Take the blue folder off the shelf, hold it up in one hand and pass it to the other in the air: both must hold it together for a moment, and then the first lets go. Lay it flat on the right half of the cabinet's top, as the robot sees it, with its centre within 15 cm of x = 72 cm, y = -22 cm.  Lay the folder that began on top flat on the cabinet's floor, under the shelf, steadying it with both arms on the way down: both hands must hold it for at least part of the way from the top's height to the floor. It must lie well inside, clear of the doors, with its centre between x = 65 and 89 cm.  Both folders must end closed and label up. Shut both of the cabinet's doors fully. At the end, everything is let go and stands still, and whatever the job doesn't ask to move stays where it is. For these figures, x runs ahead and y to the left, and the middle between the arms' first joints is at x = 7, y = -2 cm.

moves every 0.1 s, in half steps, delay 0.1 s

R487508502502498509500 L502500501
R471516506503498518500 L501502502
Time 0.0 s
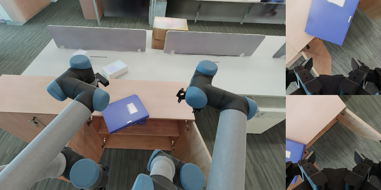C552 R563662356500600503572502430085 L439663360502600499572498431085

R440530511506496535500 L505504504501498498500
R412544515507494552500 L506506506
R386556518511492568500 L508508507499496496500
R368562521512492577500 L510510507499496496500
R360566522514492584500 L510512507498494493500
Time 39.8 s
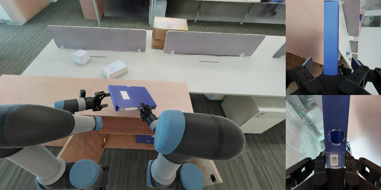C552 R499702386446505584468591474034 L449683384577540549532409525085

hold
hold
hold
hold
L507504504502500501485
L514506508502500501485
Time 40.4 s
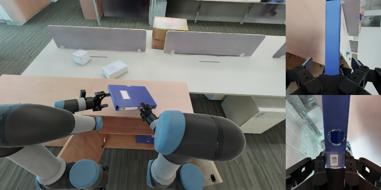C552 R499702387446504584468591475034 L449683384577540549531408525085

L528514519500500500485
L540522527
L550528534500500500494
L558532536
L553528533500500500460
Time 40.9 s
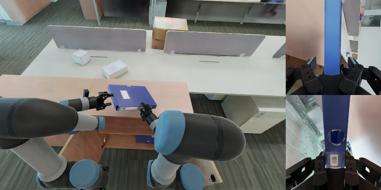C552 R500702387446504584468591475034 L454686386578540549532408525070

L546524528500500500460
L532516520500500500460
L519510514
L510506507499498502461
L505504506499498502477
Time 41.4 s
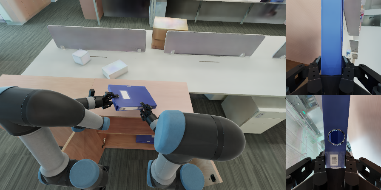C552 R500702387446504584468591475033 L460689390578540549532408525038

R499500498500500500488 L503502503500500500488
R499500498500500500488 L502502501500500500487
R499500498502500501488 L502502501500500500487
hold
hold
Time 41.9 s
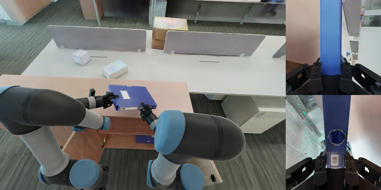C552 R500702387447504584468591475032 L460689391577540549532408525033

hold
hold
hold
hold
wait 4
R497500497498500499516
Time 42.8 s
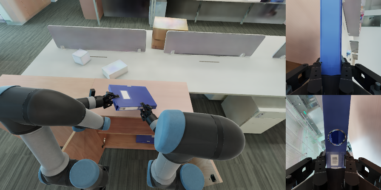C552 R500702387447504585468591476032 L460689391577540549532408524033

R497500497498500499516
R497500497498500499516
R498498499500498500516
R498498499500498500514
L501500498500500500486
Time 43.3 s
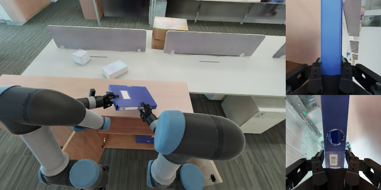C552 R499702386447504584468591475048 L460689391577540549532408525034

L501500498500500500486
R501498502 L499500498500500500486
R503498503
R503498503
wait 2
R507500492500500500537
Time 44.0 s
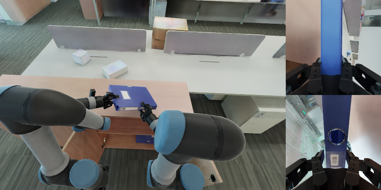C552 R499702386446504584468591475048 L461689391577540549532409525034

R512500481500500500537
R525498459500500500537 L499498502
R537500440500500500537
R542508436495500496529 L513506519502504501490
R545516434488500492514 L528514533504506501490
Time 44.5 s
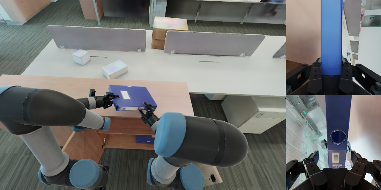C552 R502701383446504584468592475078 L460689391577540549532408525034

R543538446477500485500 L562528563506514500490
R540554458467500479500 L593540587509522498490
R541572460458498473500 L631546605512530495490
R541584460452498471500 L658550613513536491490
R547592454447496467500 L681550613514538488490
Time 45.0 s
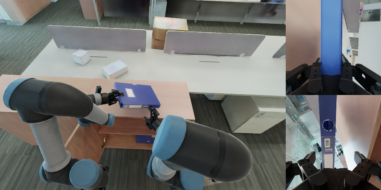C552 R509707376448519583476590464085 L470693400581538544533407519034

R552596445443494466500 L696552612515540486490
R559594436441492466500 L706550606513538485490
R563590429440490465500 L709550603510536486490
R564580425443486468500 L700550592509532490490
R564570425446484471500 L690548583506530495490
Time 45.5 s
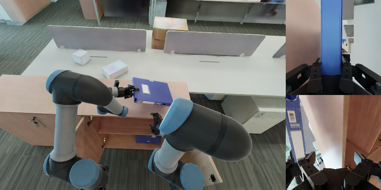C552 R518721368452551572493579439085 L498700417591529530529404506034

R558556432453484477500 L663546568504524501490
R551546440460486482500 L640544557503520505490
R539534453468488488500 L605538540500514506514
R527524464478492491500 L579532530500510506514
R518516476485494495500 L551522518499506504514
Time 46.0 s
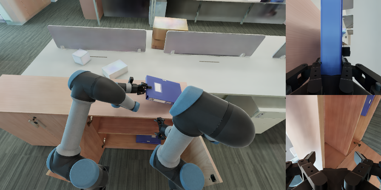C552 R527730358455572553507562422085 L522706428594529519529404500034

R508510486490496497500 L533516510499504502514
R505506491 L519512506499502502511
R502504494 L511510503
R499504496 L508516502500500506530
R499504498 L506522502501498511530
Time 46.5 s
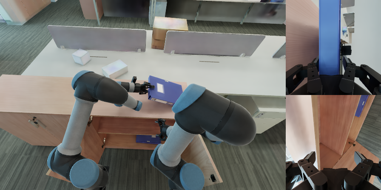C552 R528731357456574550509559420085 L525707429594530518530405499048

R499504498 L504538501502494520537
L502552501504492528537
L498564501507490538526
L496572501508488544511
L494574500509488547500
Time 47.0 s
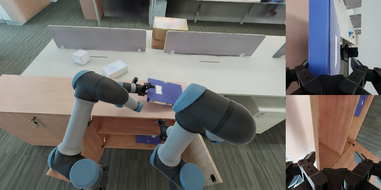C552 R528731356455575549509558419085 L525713430589539521541409499084

L492574500509488547500
L485560500509490540500
L479546500507492533500
L468530501506494529500
L458520502505496525500
